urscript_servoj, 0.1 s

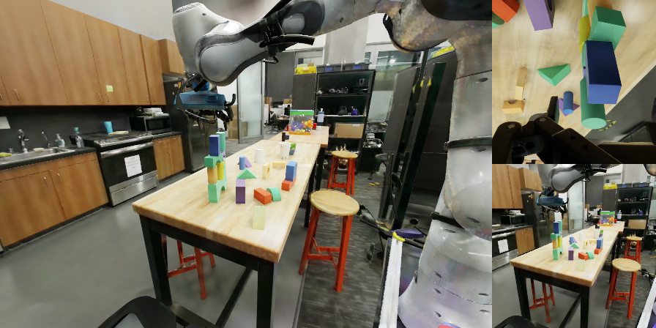R joints -7 9 23 -97 -37 111 86, 661 50 287, 29 -43 -86, 85 52 2, 87. Camera 146 496 373, 60 -74 -31, -77 -63 0
servoj([-0.1252, 0.1566, 0.4072, -1.6848, -0.6511, 1.9418, 1.5004])
rq_move(1)

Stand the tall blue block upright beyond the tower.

servoj([-0.1184, 0.1943, 0.4100, -1.6355, -0.6407, 1.8992, 1.4879])
